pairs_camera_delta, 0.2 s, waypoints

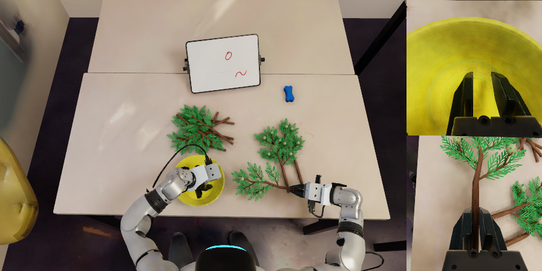R 292 175 941, -77 -3 63, 16 -98 15, 8. L 21 163 993, 51 21 84, 30 87 -40, 22. Camera 1008, -1 -40 -92

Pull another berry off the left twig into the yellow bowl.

R: position x=+0 y=+0 z=+0 grip=-8 | L: grip=-14
